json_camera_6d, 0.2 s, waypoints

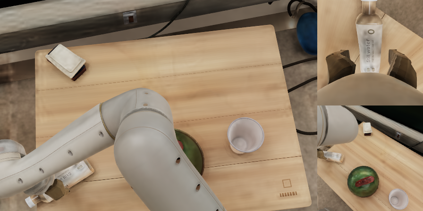R -293 205 1256, 17 23 96, -58 -76 29, 103. Camera 1334, 0 -35 -94
{"arm": {"position": [-0.293, 0.205, 1.256], "rotation": [-0.795, 0.607, -0.008, -0.583, -0.759, 0.289], "gripper": 0.103}}

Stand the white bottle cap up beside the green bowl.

{"arm": {"position": [-0.293, 0.209, 1.267], "rotation": [-0.794, 0.608, -0.008, -0.584, -0.758, 0.289], "gripper": 0.104}}
